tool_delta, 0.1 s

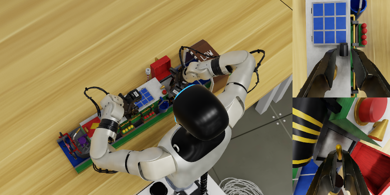R 100 1480 837, -39 91 16, -82 -42 38, 8. L -43 1438 715, 42 86 30, 58 0 -82, 25. Camera 1554, 0 88 47, 100 0 0

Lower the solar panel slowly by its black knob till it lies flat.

R498494509500500500492 L503500494500501501501
